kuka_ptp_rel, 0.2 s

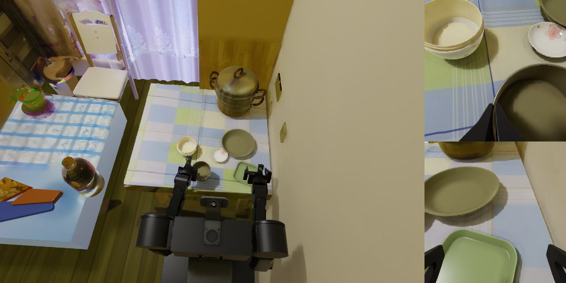R joints 2 5 -2 -112 -5 -1 43, 442 -230 100, 92 0 -39, -1 -100 -1, 99. L joints 4 -3 -12 115 5 5 -68, 424 130 102, 75 -16 -64, -18 -98 4, 3. Camera -175 12 1317, 54 1 -84, 6 -100 3

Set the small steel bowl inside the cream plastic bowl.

L: PTP_REL {A1 0.27, A2 -0.01, A3 0.10, A4 -0.10, A5 0.21, A6 -0.06, A7 -0.27}
L: GRIP(0.0)
